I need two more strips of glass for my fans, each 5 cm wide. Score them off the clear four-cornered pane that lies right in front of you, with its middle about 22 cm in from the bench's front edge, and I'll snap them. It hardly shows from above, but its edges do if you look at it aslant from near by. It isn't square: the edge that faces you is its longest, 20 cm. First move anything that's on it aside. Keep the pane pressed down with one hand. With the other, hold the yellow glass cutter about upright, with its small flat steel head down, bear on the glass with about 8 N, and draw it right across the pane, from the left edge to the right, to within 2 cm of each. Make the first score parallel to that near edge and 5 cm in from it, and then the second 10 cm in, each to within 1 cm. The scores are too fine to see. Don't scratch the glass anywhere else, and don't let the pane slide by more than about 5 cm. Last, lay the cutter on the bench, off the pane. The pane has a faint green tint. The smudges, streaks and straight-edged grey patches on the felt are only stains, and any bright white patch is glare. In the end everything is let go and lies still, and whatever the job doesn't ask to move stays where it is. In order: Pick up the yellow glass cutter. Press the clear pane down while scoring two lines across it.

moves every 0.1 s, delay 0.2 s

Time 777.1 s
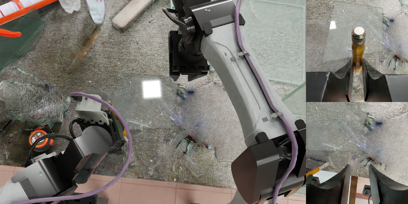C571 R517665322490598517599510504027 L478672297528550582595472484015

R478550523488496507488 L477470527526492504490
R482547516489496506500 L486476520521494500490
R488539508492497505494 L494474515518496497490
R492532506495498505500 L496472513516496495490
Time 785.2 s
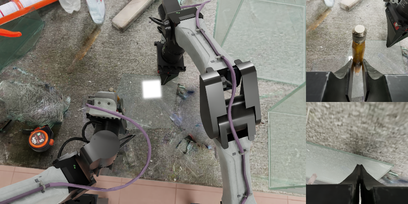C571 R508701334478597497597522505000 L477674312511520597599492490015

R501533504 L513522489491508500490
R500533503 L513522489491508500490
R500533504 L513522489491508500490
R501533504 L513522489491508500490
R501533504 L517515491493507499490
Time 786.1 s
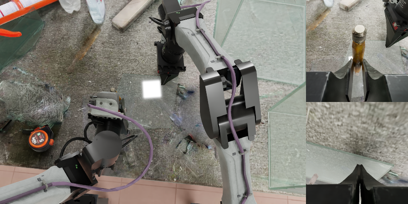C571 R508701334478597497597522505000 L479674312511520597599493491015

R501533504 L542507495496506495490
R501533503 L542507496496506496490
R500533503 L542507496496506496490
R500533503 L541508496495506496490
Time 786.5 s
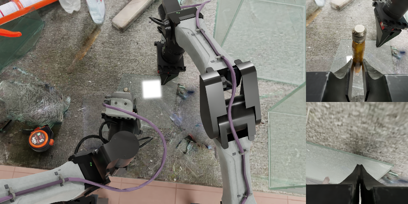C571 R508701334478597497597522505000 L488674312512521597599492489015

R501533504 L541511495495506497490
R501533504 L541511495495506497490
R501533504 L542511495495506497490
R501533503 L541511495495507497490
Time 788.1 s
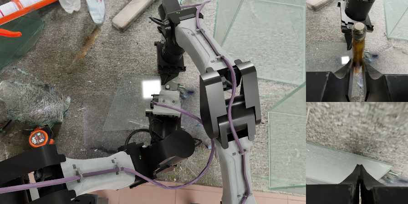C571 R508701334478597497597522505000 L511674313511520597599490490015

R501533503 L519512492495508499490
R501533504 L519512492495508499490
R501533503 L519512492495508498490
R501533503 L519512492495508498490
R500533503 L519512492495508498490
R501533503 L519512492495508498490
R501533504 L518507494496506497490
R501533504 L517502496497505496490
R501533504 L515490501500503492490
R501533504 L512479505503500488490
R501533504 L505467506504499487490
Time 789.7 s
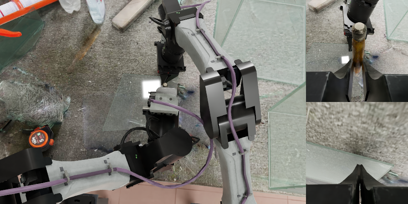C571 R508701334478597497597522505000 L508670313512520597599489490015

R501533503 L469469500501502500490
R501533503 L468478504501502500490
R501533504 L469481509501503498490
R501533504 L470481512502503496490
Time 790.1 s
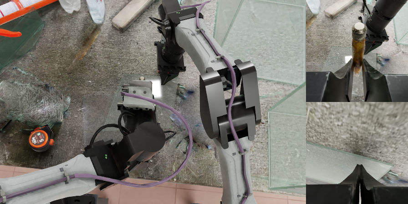C571 R508701334478597497597522505000 L495663313510522597599492491015

R501533503 L473480516504503494490
R500533503 L480479517506504492490
R501533503 L485479518507504491490
R501533504 L492474517509505490490
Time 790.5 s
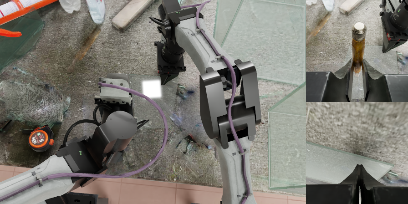C571 R508701334478597497597522505000 L480667316507528596600498493015

R501533504 L499469517511505488490
R501533504 L504466517513505487490
R501533504 L506464517514504487490
R501533504 L508462516515503487490
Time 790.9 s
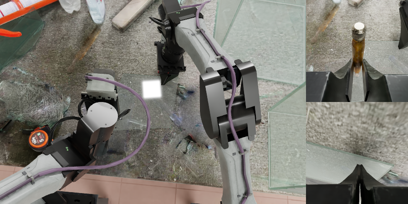C571 R508701334478597497597522505000 L472672318506534594600501493015

R501533503 L508460517516502487490
R501533504 L508460517516502487490
R501533504 L509462516516501487490
R501533503 L510464515515501488490
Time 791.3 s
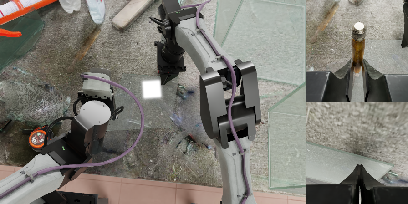C571 R508701334478597497597522505000 L470674319508535593600500491015

R500533503 L512464515515501488490
R501533503 L512463515514501489490
R501533504 L511464514514501489490
R501533504 L511464513514501489490
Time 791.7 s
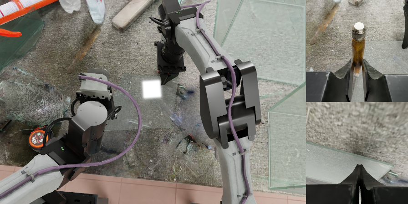C571 R508701334478597497597522505000 L470675320509534594600499491015

R501533504 L511464513513501489490
R501533504 L511464513513501489490
R501533504 L510465513512500490490
R501533504 L509466512512500490490
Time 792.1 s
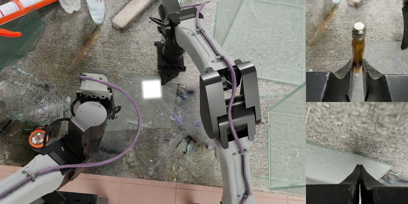C571 R508701334478597497597522505000 L470674320510532594599498490015

R501533504 L507470511510500492490
R501533503 L506473509509500493490
R501533504 L505478507507500495490
R501533503 L504485504505500496490
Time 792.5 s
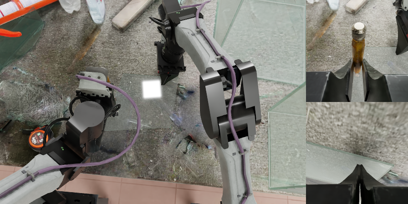C571 R508701334478597497597522505000 L471670322512527596599494489015

R501533504 L502493502
R501533503
R501533504 L500502499
R500533503 L500502499
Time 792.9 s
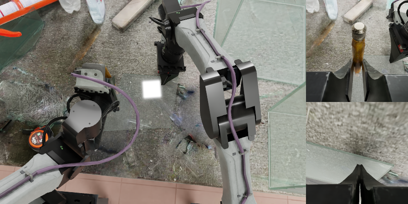C571 R508701334478597497597522505000 L473665323513521597599490489015

R501533504 L500502499
R501533504 L499502499
R501533504 L499502499
R501533504 L500502499
R501533504 L500503499
R501533504 L499503499
R500533503 L499503499
R500533503 L499503499
R501533504 L499502499
R501533504 L499503499
R501533504 L497507499501500500490
R501533504 L495511499503501499490
R501533504 L493518498505501497490
R501533504 L492525498506502497490
R501533503 L496525499504502498490
R501533504 L499517500504503499490
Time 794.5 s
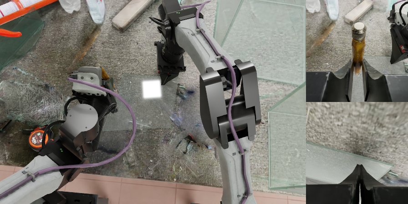C571 R508701334478597497597522505000 L471668323512518598599488490015

R501533504 L501509499502503500490
R501533504 L499512496499502502490
R501533504 L497516494496501504490
R501533504 L496519494495501505490
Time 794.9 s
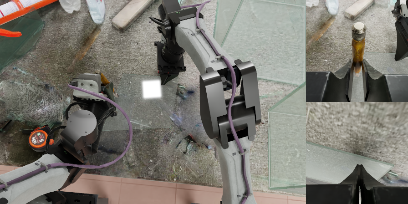C571 R508701334478597497597522505000 L470674323514517598598487488015

R501533503 L496520493494501506490
R501533503 L495523492493501506490
R501533503 L495526491492501507490
R501533504 L494529490491502508490
R501533504 L494530490490501508490
R501533503 L494530490490501508490
R500533503 L494530490490501508490
R501533504 L494530490490501508490
R501533504 L494530490490501508490
R501533504 L494530490490501508490
R501533503 L494529490490501508490
R501533504 L493529490490501508490
R501533504 L493529490490501508490
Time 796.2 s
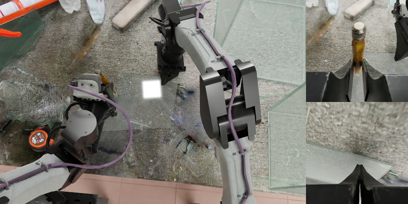C571 R508701334478597497597522505000 L470674323514517598598486488015

R501533503 L493529490490501508490
R501533504 L494527490491501508490
R501533503 L494527490491501508490
R501533503 L493537485487502510490
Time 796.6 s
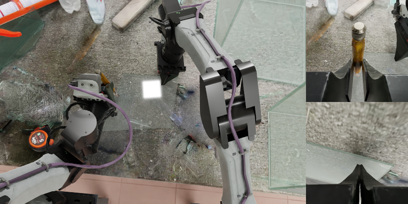C571 R508701334478597497597522505000 L470674323514516598598486488015

R501533504 L492546480483503512490
R501533504 L501538484486504509490
R501533504 L510531488488505506490
R501533503 L517529489489505506490
R501533503 L523526491490505505490
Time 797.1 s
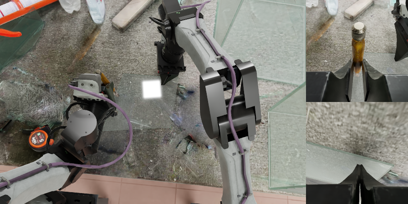C571 R508701334478597497597522505000 L470674323514516598598487488015

R501533503 L525525492490504505490
R501533504 L522525492490503505490
R501533504 L517527491490502505490
R501533504 L513527491490502505490
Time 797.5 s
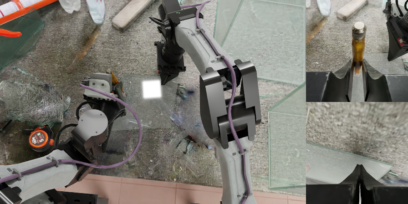C571 R508701334478597497597522505000 L477674324516516597598487486015

R500533503 L511526491490502505490
R501533504 L510526491490502505490
R501533504 L511526491491503505490
R501533504 L510526491491503506490
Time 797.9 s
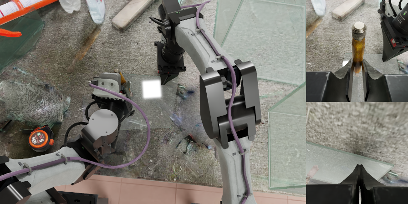C571 R508701334478597497597522505000 L482674324516516597598487486015

R501533503 L510526491491503506490
R501533504 L510526491491503506490
R501533504 L507526491490503506490
R501533504 L505526491490503506490
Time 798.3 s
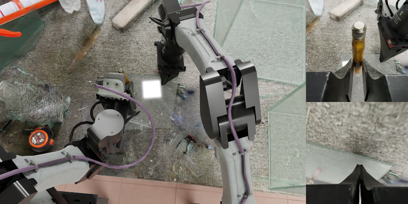C571 R508701334478597497597522505000 L484674324516516597598487486015

R501533504 L503526490490503506490
R501533504 L503526490490503505490
R501533503 L503526490491503505490
R501533503 L503526490490503506490
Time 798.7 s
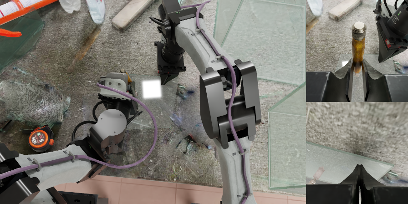C571 R508701334478597497597522505000 L485674324516516597598487486015

R501533504 L503526490491503506490
R501533504 L503526490490504506490
R501533504 L506530489489504507490
R501533503 L509534487488505508490
R501533503 L517534488488505509490
R501533503 L524534488488505509490
R501533504 L529533489489504509490
R501533504 L529533489489504509490
R501533504 L528533490490503508490
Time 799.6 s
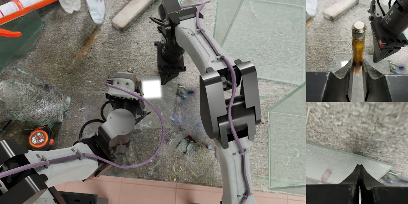C571 R508701334478597497597522505000 L491674324517516597598487485015

R501533503 L527532491490503509490
R501533503 L527532491490503509490
R501533504501499497500 L525532491490503509490
R501533504 L518532490490503509490
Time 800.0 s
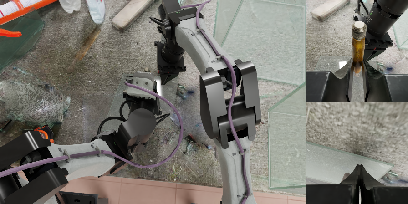C571 R508701334478597497597522505000 L501674325517516597598487485015

R501533504 L514532490491503509490
R501533504 L512532490491503509490
R501533504501499497500 L513532490491503509490
R501533504 L512532490491504509490
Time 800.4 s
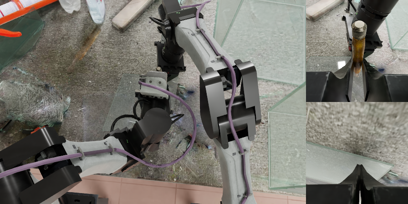C571 R508701334478597497597522505000 L507674325517516597598487485015

R501533504 L511532490491504509490
R501533504 L507532489491504509490
R501533504 L508532489491504509490
R501533504 L509533489491505510490
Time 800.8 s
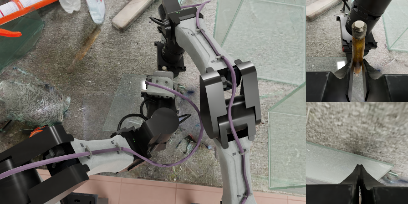C571 R508701334478597497597522505000 L510674325516516597598487486015

R501533504 L510532489491505510490
R501533504 L508532489491505509490
R501533504501499497500 L505533489491505509490
R501533504 L504533489491505509490
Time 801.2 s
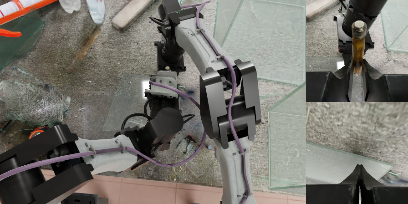C571 R508701334478597497597522505000 L512674326516516597598487486015

R500533504501499497500 L503532489491505509490
R501533503 L503532489491505509490
R501533504 L504532489491505509490
R501533504 L503532489491505509490
R501533504 L504532489491505509490
R501533504 L503528490492504508490
R501533504 L504523492493504506490
R501533504501499497500 L503511495496502503490
R501533504 L502499499499501499490
R501533504501499497500 L497484502501500496490
R501533504 L492471504503499493490
R501533504 L482464497501500496490
R501533504 L474457492499500497490
R501533504 L468459480493501503490
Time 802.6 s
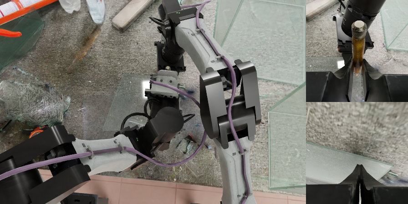C571 R508701334478597497597522505000 L511674325517517597598488485015

R501533504501499497500 L465469471486502508490
R501533504501499497500 L461487460478502517490
R501533504 L458498454473502522490
R501533503 L459503459470500524490
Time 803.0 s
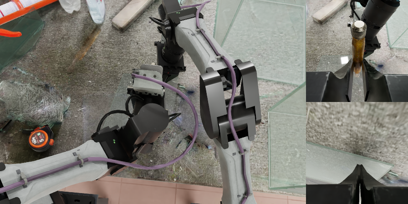C571 R508701334478597497597522505000 L501663319517525595598492485015

R501533504501499497500 L458505463469500525490
R501533504 L459511479468498523490
R501533504 L459515492468497522490
R501533504 L461520507467496518490
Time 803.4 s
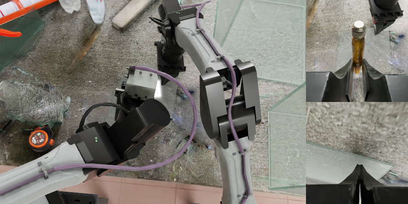C571 R508701334478597497597522505000 L490664309509554584598512482015

R501533503501499497500 L467522513466497515490
R501528504501499497500 L471519517466499510490
R501523504501499497500 L475516519466500506490
R500510504501499497500 L476515519465499501490
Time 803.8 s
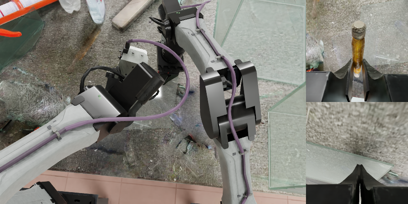C571 R508701334478597497597522505000 L476672313488580559595526484015

R500496505501499497500 L477515518465499498490
R500477506504498497514 L477516517465498493490
R500459505506496497513 L477516514464497490490
R501443501511493496540 L480517511467496488490
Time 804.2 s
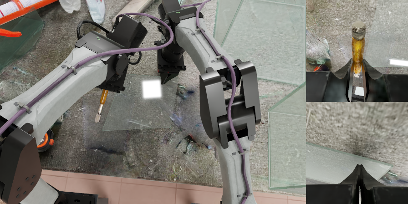C571 R508701335478598498597522505001 L468680323483595527596522482015

R501429500516489495533 L482518507469496487490
R500421500521487495540 L489520499476498489490
R498421502524486496534 L494522495481499491490
R500439502520488496535 L499522491488500494490
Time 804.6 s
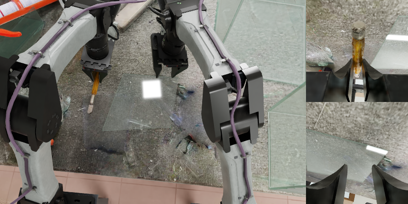C571 R508689336481598504598518512047 L460689331491600496599508486015

R502457502515491496519 L503521493493501496490
R502476502509495496507 L504517496497502497490
R501484502506497496500 L503517498498502498490
R499485503506497498500 L502515499
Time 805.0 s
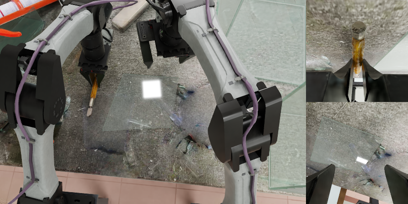C571 R508673336482597518596514524087 L458697330496599484599502487015

R498485503506498499500 L501512499
R498487503506498499500 L501508498
R498487503505498499500 L501505498
R498487503505498499500 L501503497498501499516
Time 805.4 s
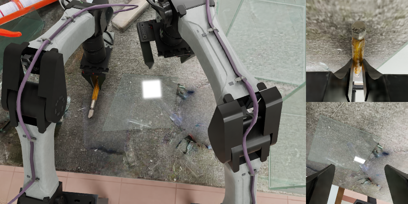C571 R508672336483597518596512525087 L458700330497599484599501487015

R498488503505499500500 L501503497498501499516
R499491502503500500500 L501503497498501499514
R500495501 L501503497
L500503497
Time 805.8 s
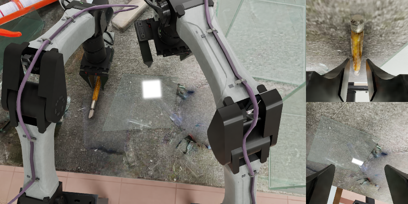C571 R508670337484596521596510527087 L458701330497599484599501487029

R500503500 L500502497
R500503500 L500502498
R500503500 L500501498499500500515
R500503500 L499500499499500500515
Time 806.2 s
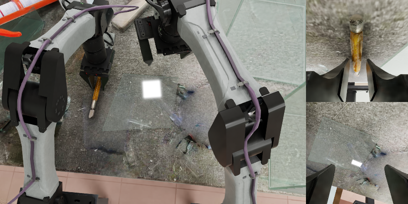C571 R508668337484596523596509527087 L459701330498599483599500486030

R500502500 L499500499500500500510
R500502500
R500502500
R500502500
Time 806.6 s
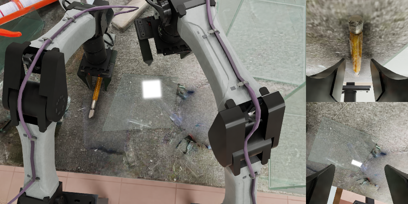C571 R508668337484596523596509527087 L459702330498598482599500486044

R500502500 L500493501
R500502500 L500488501
R500503500 L501472501501500500511
R500503500 L500456501501500500511
R500503500 L501437502501499500530
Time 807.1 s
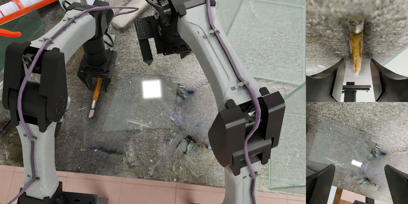C571 R508668337484596523596509527087 L459702329498598482599500486046

R500503500 L500424502502499500523
R500503500 L499429498502499500524
R500503500 L498438493501499500510
R500503500 L498455489499499501506
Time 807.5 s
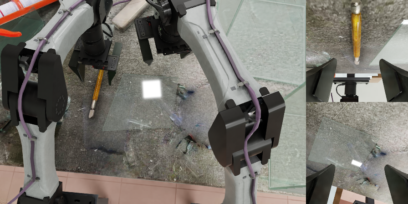C571 R508668337484596523596509527087 L459690332498598482599500486079

R500503500 L498468491
R500503500 L499476493
R500503500 L499480496
R500503500 L499480498503499500500
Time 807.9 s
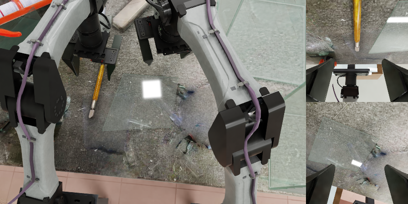C571 R508668337484596523596509527087 L459682330497598480599500486086

R500502500 L499481500504499500500
R500502500 L499483500504499500500
R500502500 L500485501504500500500
L500490501
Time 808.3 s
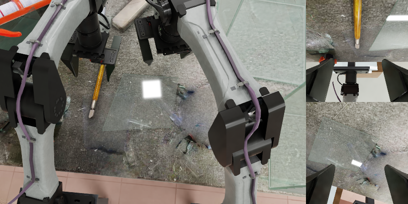C571 R508668337484596523596509527087 L459680330497598480599500486086

L500497501
L500502500
L500503500
L500503500
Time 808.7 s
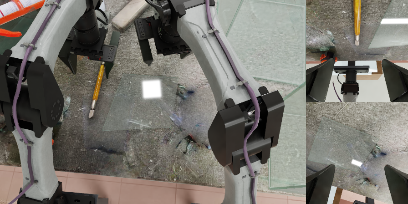C571 R508669337484596522596509527087 L459676330498599483599500486086

L500503500
L500503500
L500503500
L500503500
L500503500
L500503500
L500503500
L500503500
L500503500
L500503500
L500503500
L500502500
L500502501
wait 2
